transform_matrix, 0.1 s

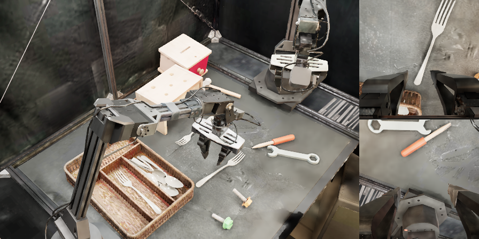R -134 -231 224, 1 -1 -100, 86 51 0, 59. L -50 20 69, 3 3 -100, -99 -14 -3, 35. Camera -464 611 917, 49 -53 -69, -74 -67 0
right matrix: -0.509 0.860 0.008 -0.134 0.860 0.509 -0.011 -0.231 -0.014 0.001 -1.000 0.224; gripper: 0.059
left matrix: 0.141 -0.990 0.025 -0.050 -0.990 -0.140 0.031 0.020 -0.027 -0.030 -0.999 0.069; gripper: 0.035

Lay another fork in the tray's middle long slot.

right matrix: -0.509 0.861 0.008 -0.134 0.861 0.509 -0.011 -0.231 -0.014 0.001 -1.000 0.224
left matrix: 0.036 -0.999 0.011 -0.061 -0.999 -0.036 0.004 0.002 -0.003 -0.011 -1.000 0.073; gripper: 0.036
